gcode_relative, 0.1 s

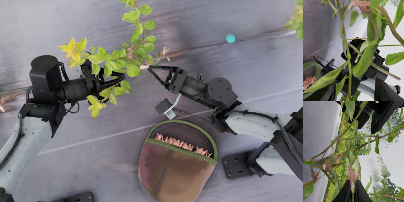R 323 -55 161, 64 77 1, -16 13 98, 7. L 311 41 162, 2 -97 -25, 34 -23 91, 44. Camera 135 -2 828, 16 -4 -99, -24 -97 0

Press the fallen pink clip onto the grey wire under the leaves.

T1 G91 G1 X0.2 Y0.2 Z0.6 A0.1 B0.0 C-0.3 S0.1
T2 G91 G1 X0.0 Y0.0 Z0.0 A0.0 B0.0 C0.0 S43.7
